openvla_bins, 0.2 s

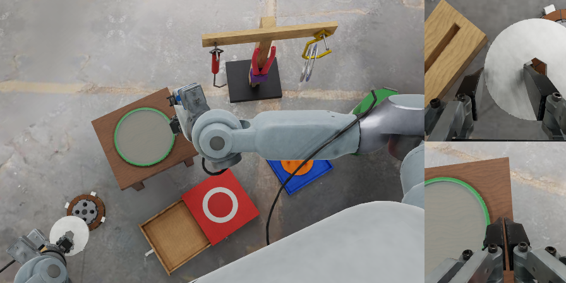R -84 -66 1025, -31 -18 93, 89 -40 22, 4. L -399 272 1074, -24 1 97, 68 -71 18, 40. Camera 1200, 0 -24 -97

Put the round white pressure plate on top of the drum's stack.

128 128 128 128 128 128 9 134 108 139 128 128 128 0
